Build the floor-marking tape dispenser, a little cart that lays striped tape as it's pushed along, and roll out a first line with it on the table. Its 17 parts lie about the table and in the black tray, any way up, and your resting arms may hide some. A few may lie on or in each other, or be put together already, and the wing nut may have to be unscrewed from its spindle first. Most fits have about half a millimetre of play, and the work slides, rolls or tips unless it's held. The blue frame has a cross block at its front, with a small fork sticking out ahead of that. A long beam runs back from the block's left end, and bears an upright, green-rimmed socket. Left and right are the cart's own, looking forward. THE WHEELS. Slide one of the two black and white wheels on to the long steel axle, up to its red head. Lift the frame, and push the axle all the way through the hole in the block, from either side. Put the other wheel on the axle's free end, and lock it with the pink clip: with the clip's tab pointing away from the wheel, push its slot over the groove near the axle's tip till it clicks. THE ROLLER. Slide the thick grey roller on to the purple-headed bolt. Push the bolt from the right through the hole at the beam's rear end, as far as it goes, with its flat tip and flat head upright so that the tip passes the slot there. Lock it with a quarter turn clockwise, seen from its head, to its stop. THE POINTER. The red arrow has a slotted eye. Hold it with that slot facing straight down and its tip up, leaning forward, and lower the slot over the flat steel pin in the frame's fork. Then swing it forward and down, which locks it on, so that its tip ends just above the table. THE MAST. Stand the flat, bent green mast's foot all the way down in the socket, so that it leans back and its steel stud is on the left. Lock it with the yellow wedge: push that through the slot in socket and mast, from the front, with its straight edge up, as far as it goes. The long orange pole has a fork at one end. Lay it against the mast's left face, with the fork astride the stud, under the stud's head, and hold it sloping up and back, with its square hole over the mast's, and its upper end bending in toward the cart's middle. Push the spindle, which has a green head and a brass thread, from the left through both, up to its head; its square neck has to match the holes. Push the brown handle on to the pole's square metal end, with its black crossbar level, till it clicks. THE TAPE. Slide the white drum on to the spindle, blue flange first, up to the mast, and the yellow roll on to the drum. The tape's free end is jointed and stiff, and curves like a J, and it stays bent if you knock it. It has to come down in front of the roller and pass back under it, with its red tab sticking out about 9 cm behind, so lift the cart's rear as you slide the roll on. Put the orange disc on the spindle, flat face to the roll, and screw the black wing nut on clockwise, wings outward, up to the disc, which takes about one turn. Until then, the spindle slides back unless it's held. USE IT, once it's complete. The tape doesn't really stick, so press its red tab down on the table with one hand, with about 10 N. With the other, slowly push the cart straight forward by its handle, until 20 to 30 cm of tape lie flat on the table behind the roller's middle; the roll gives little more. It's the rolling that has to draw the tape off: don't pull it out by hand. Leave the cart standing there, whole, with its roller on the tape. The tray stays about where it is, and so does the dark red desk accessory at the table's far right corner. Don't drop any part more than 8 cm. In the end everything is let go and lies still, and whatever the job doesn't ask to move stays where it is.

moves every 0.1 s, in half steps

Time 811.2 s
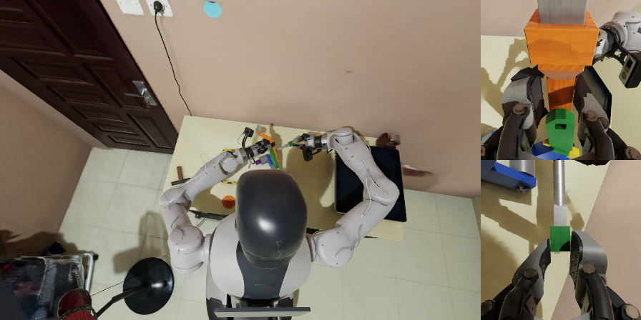C570 R564770373414549514472431567020e630710292 L540762370589501545531426440027e426749288

R497498505
R498500502
R498504500
R499504496
